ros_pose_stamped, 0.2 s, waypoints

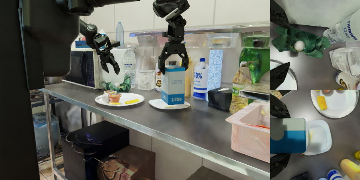R 413 -330 176, 12 13 -98, 82 -57 3, 82. L 457 176 119, 41 5 -91, 1 -100 -5, 94. Camera -396 -883 327, 69 69 -22, 71 -71 0
right_pose: {position: {x: 0.4134, y: -0.3297, z: 0.1759}, orientation: {x: -0.883, y: -0.460, z: -0.085, w: 0.027}}
right_gripper: {position: 0.0816}
left_pose: {position: {x: 0.4567, y: 0.1761, z: 0.1192}, orientation: {x: -0.978, y: 0.000, z: -0.208, w: 0.027}}
left_gripper: {position: 0.0944}

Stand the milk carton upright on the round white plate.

right_pose: {position: {x: 0.4100, y: -0.2932, z: 0.1782}, orientation: {x: -0.875, y: -0.476, z: -0.085, w: 0.024}}
right_gripper: {position: 0.0758}
left_pose: {position: {x: 0.4566, y: 0.1761, z: 0.1191}, orientation: {x: -0.978, y: -0.001, z: -0.208, w: 0.028}}
left_gripper: {position: 0.0942}
